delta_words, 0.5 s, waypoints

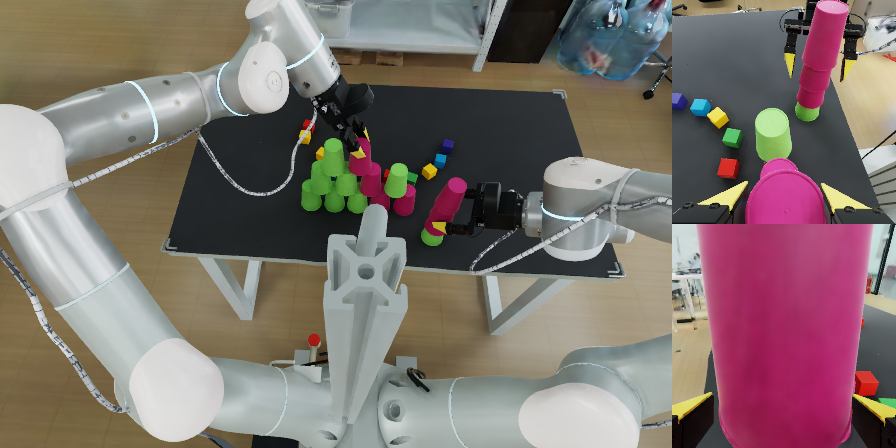R 255 827 523, -89 36 30, 32 0 95, 84. L 57 716 631, 53 83 -19, -24 -7 -97, 46. Camera 962, 0 86 51, 100 0 0

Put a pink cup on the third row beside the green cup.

R right 2 down 1 away 1 ccw 1 close 17 L up 1 away 1 tipaway 0 open 18
